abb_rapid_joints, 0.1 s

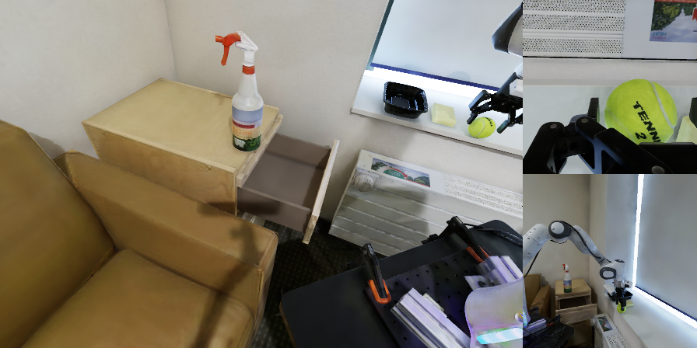R joints -31 38 -18 -106 26 144 -27, 435 -482 87, 8 1 -100, 65 76 6, 84. Camera 36 425 482, 67 -28 -69, -33 -94 7
MoveAbsJ [-31.5,38.2,-18.0,-106.0,26.0,143.5,-27.0], vmax, fine, tool0;
g_MoveTo 83.9;

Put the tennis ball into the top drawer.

MoveAbsJ [-32.7,40.6,-16.7,-104.3,27.5,145.7,-28.8], vmax, fine, tool0;
g_MoveTo 84.2;
